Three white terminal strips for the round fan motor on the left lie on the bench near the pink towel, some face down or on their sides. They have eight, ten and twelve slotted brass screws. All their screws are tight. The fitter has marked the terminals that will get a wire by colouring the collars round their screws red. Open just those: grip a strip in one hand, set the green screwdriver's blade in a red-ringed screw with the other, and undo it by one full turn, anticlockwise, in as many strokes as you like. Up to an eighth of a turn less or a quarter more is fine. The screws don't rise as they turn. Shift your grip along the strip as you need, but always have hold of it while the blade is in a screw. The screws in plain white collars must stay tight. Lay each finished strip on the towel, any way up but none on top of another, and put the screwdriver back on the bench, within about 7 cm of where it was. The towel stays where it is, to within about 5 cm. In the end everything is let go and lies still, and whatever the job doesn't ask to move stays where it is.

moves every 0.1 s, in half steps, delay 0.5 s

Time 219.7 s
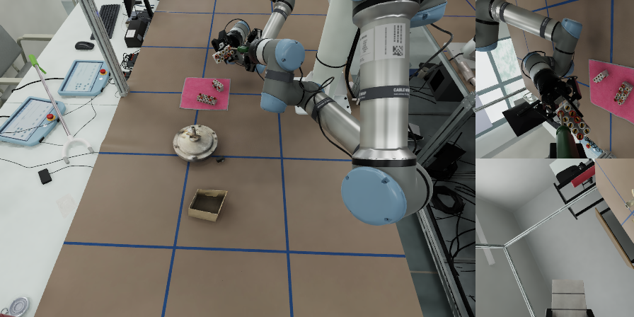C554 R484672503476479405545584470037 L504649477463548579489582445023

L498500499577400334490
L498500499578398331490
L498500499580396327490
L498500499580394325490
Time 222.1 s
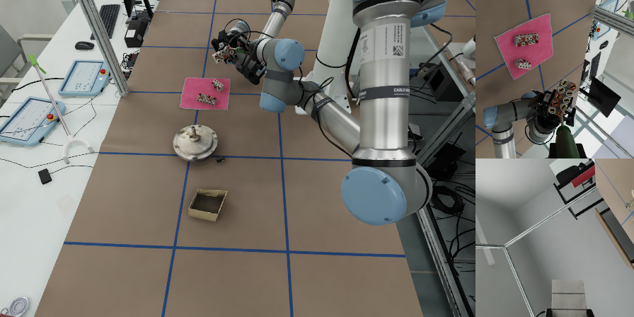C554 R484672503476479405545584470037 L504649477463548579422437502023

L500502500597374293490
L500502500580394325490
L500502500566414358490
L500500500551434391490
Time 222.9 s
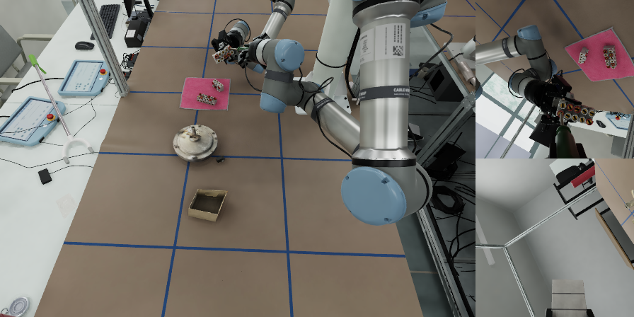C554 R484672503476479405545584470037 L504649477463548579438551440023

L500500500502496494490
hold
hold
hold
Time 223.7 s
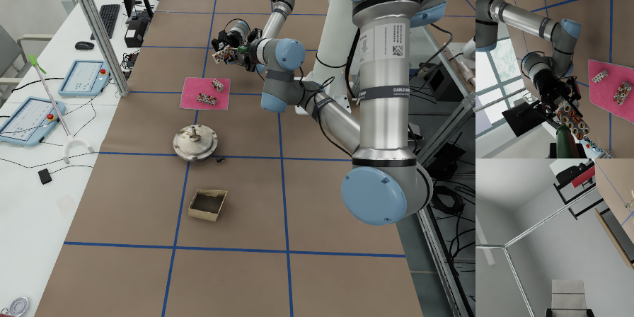C554 R484672503476479405545584470037 L504649477463548579480579442023

R493508514 L498500499486520533490
R493508514 L498500499485522535490
R493508514 L498500499484522537490
R494506511 L498500499471538562490
R495504509 L499500502458554589490
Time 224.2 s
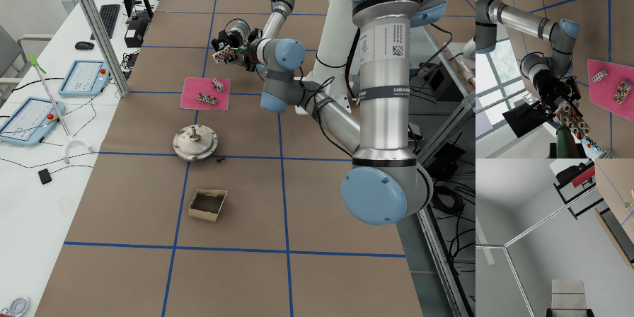C554 R484672503476479405545584470037 L504649477463548579477578442023

R503502510 L499500502447568613490
R510500514 L499500502439578629490
R515496516 L500500500436582636490
R520494516 L500500500434586642490
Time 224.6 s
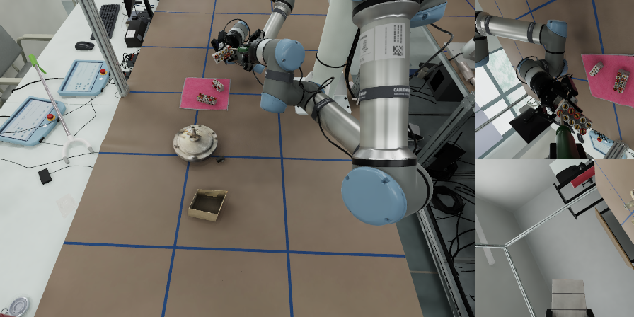C554 R484673504476479405545584470037 L504649477463548579461569439023

R524494515 L500498500433588644490
R525494514 L500498500433590646490
R525494514 L500498500431590649490
R525496514 L498498499431592651490
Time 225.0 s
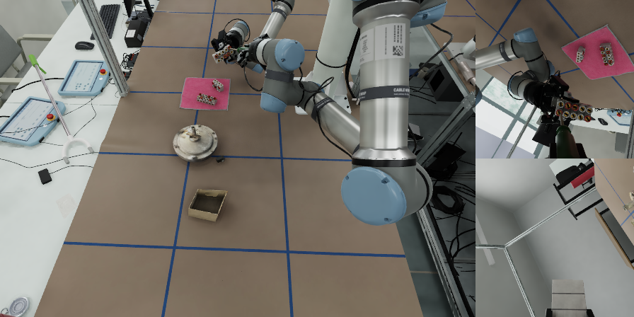C554 R484673505476479405545584470037 L504649477463548579424533444023

R523496513 L497500501429592655490
R523496513 L497500501427594656490
R521496512 L497500501426596658490
R519496511 L497500501425598662490
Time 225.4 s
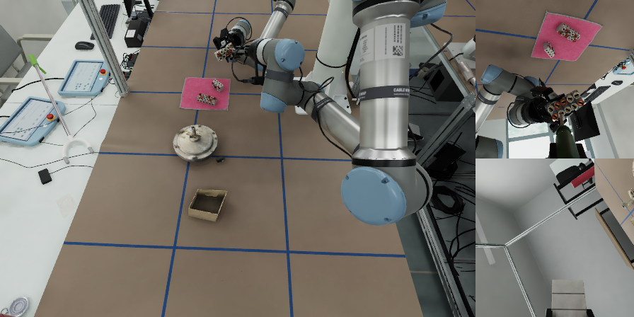C554 R486672507476479405545584470037 L504649477463548579408472474023

R519496511 L500500500424600664490
R517496511 L500500500423600666490
R517496511 L500500500422602669490
R516496508 L500500500421604671490
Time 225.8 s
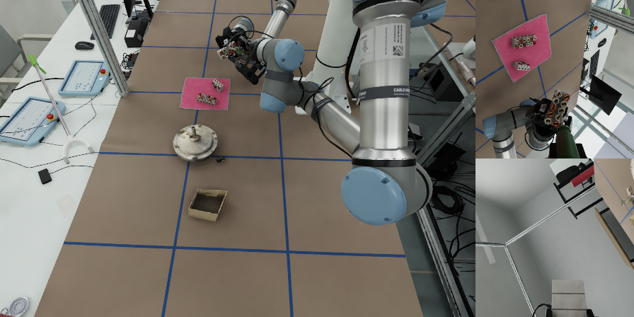C554 R489672509476479405545584470037 L504649477463548579436425515023

R512498507 L500500500435584640490
R512498507 L500500500435584640490
R511498506 L500500500436584638490
R509498503 L500498500447568613490
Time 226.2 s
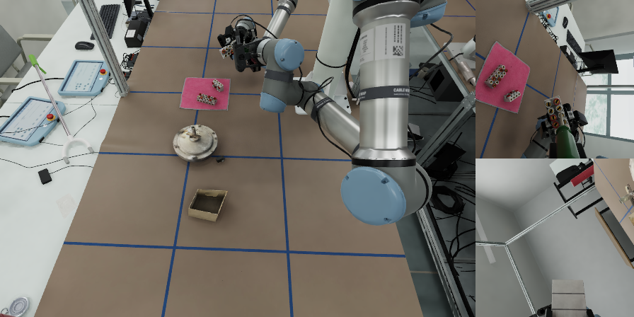C554 R491671510476479405545584470037 L504649477463548579494413550023

R509498503 L500498500449566609490
R509498503 L500498500451562603490
R509500503 L500498500456556595490
R509500505 L500500500457556593490
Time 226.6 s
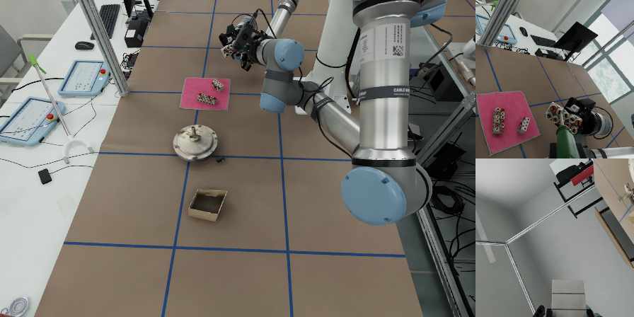C554 R493671511476479405545584470037 L504649477463548579555443560023

R509500505 L500500500457556593490
R509498505 L500500500457556593490
R509498505 L500500500455558596490
R509498503 L502500501455560598490
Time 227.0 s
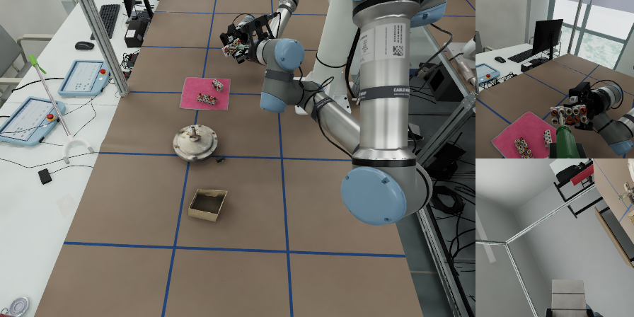C554 R494670512476479405545584470037 L504649477463548579588490547023

R507498503 L502500501456558595490
R507500503 L502500501452562600490
R507500503 L500500500451564603490
R507500503 L500500500456558595490
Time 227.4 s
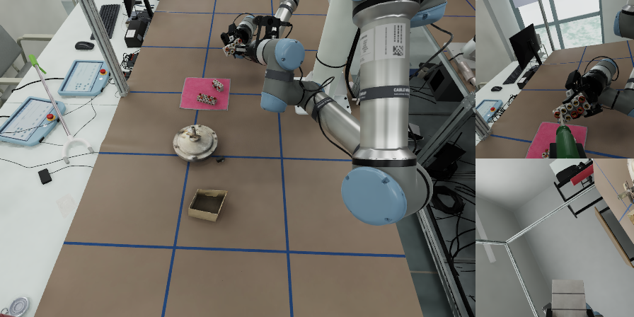C554 R494670512476479405545584470037 L504649477463548579592532524023

R507500503 L500500500454562600490
R507498503 L497498501452564606490
R507498503 L497500501457556593490
R506500502 L497500501453562604490
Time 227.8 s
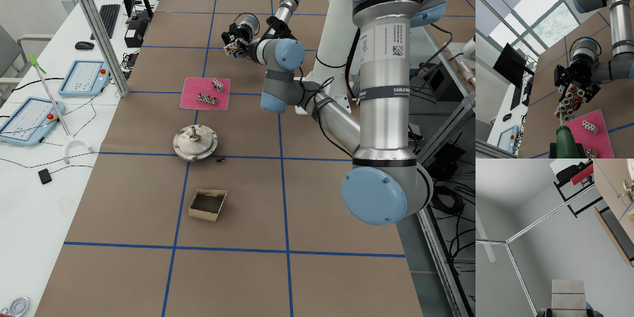C554 R495670513476479405545584470037 L504649477463548579573568493023

R504500501 L498500499447566613490
L498500499458554589490
L500500500469538565490
L500500500482522538490
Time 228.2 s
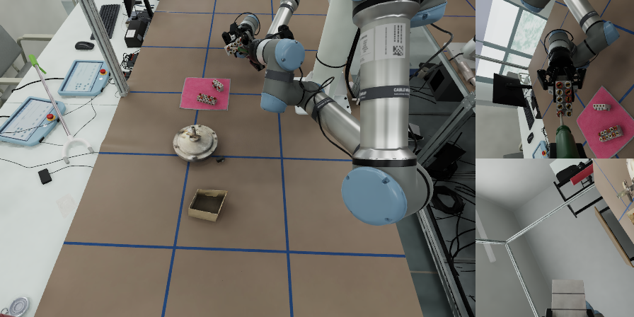C554 R496670513476479405545584470037 L504649477463548579534586463023

L500500500491512518490
L502498501497506509490
hold
hold
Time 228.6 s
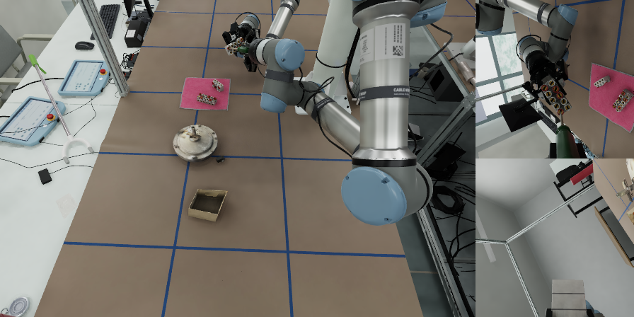C554 R496670513476479405545584470037 L504649477463548579486582444023

hold
hold
hold
hold
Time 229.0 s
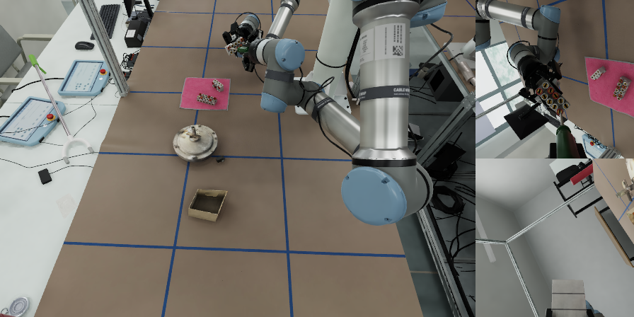C554 R497670513476479405545584470037 L504650477463549579473576441023

hold
R503498499
R504498500
R505498498
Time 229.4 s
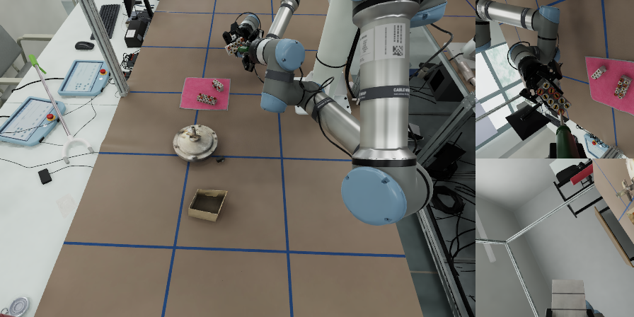C554 R497670513476479405545584470037 L504649477463548579471575441023

R505498498
R506498496
R504496495
R504496495
R504496495
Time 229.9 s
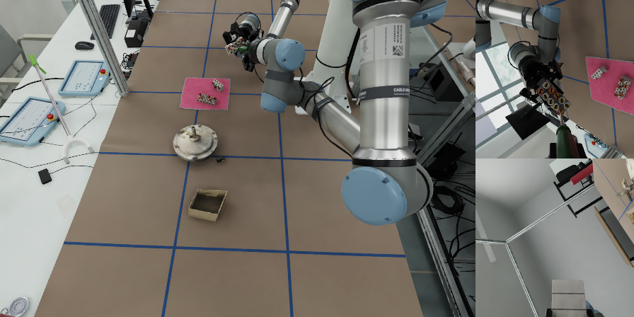C554 R497670513476479405545584470037 L504649477463548579472576441023

R504496495
R504496495
R503496493
R503496493
